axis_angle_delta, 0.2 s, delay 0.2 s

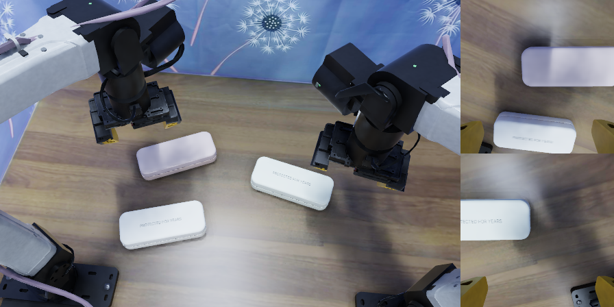R 189 -174 160, 12 -7 -99, -25 -97 4, 80. L 236 185 162, 12 7 -99, 42 -91 -2, 78. Camera -118 -4 709, 50 5 -86, 10 -100 0

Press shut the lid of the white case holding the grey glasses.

right position: 0.2 0.4 0.2; rotation: 0.84 0.09 0.54 1.2
left position: -0.3 0.1 0.1; rotation: -0.98 0.15 -0.12 1.1; gripper: 7.9
